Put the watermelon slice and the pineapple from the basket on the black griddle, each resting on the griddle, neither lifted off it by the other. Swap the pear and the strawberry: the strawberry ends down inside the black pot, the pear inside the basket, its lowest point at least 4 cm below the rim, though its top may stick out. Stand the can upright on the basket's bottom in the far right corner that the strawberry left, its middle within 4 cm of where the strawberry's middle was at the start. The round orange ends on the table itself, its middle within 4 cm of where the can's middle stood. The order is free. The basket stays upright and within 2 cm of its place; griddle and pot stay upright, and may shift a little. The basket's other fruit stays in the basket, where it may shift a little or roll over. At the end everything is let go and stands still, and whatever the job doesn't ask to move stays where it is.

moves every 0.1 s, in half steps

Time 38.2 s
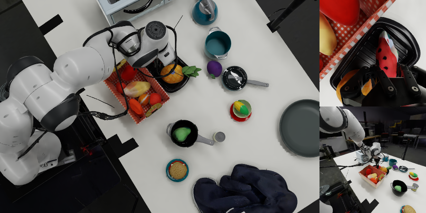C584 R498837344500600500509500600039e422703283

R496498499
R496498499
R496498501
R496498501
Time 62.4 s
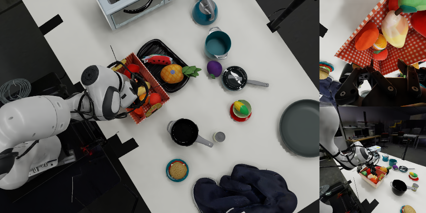C584 R484815299543590495512500599063e394677253

R500496498
R499496496
R499496496
R499496496
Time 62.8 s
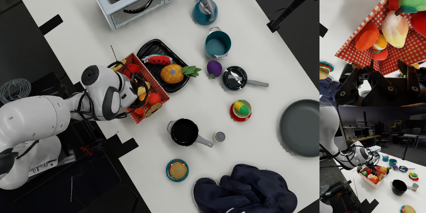C584 R484815299543590495511500599063e394677253

R500496498
hold
hold
hold
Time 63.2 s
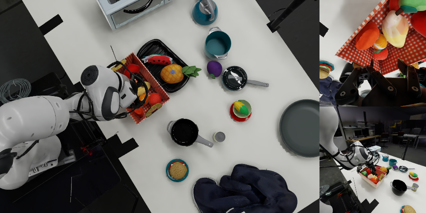C584 R484815299543590495511500599063e394677253

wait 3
R514526497
R526550495
R535570493
R544582496
R543570502
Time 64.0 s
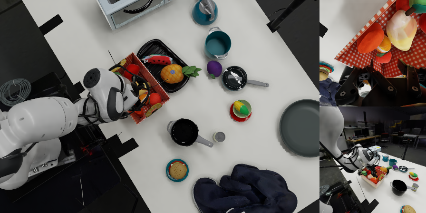C584 R485820297544590494510502599063e399679254

R542566507
R540558509
R536548508
R534546506
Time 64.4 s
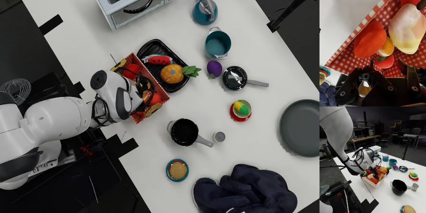C584 R489827296543590494511502599063e408682255

R532542506
R530538507
R526534507
R523532506
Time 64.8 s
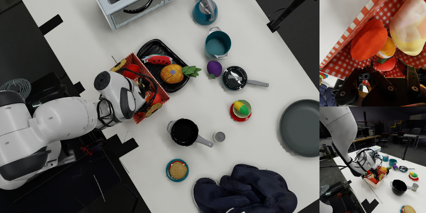C584 R491830296543590494511502599063e412684255

R523532506
R523534504
R521532504
R519528505
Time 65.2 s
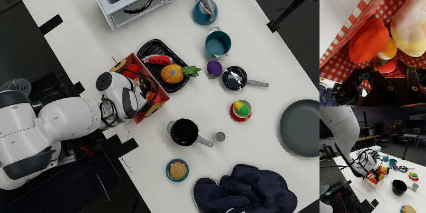C584 R492832296543590494511501599063e414686256

R517522505
R515518505
R513516504
R511516504
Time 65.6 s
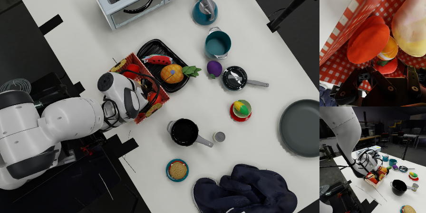C584 R493834296543590494511501599063e416687256

R507512507
R501508508
R499502506
R499498504500500500460
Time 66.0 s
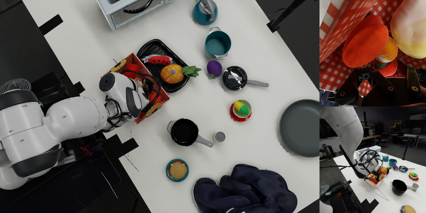C584 R494836297543590495512500599061e418688257

R498496500500500498460
R498494498500500498460
R497496496500500500460
R497496496500500500460
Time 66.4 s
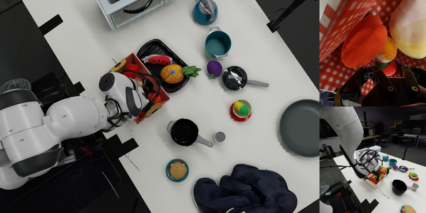C584 R494836297543590495512500599045e418688257

R497496496500500500460
R498496498500500500460
R498496498
R498496498
R498496498
R498496498
R497496496
R497498496
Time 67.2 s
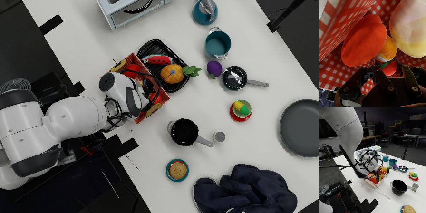C584 R494835297544590495512500599045e418688257

R495498497
R495500497
R497500496
hold
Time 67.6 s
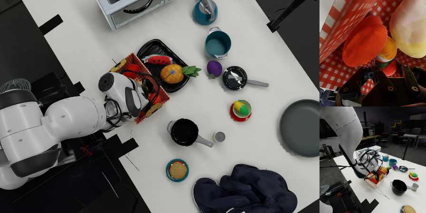C584 R494835297543590495512500599045e417688257

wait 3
R494486501
R486470501
R478452502
R470440503
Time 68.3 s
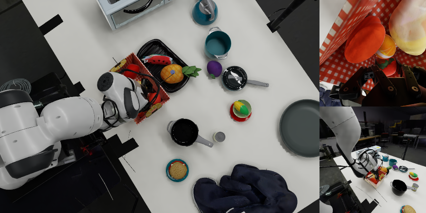C584 R493832297543590495512499599044e414686256

R458418504
R448402506
R440388505
R433380502
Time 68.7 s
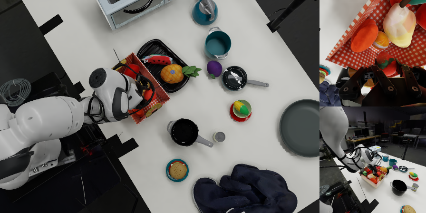C584 R489821299542591496513498599044e403680254

R434376496494496501490
R435374490493494505490
R458386471492492510490
R478398459494490513490
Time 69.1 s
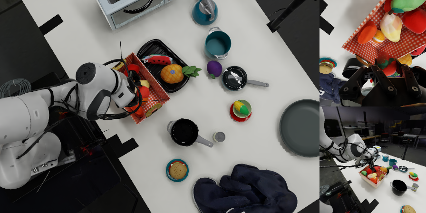C584 R482803299540591497512498599044e381675250

R510426443495490517490
R535452437495490519490
R544472443495492519490
R560490450496492521490
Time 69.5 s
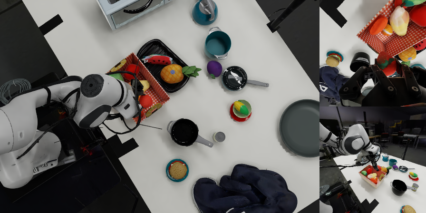C584 R486792288535594498508499600044e373674244

R569500457496490521490
R578508459496490523490
R562514474495492519490
R567522475496492521490
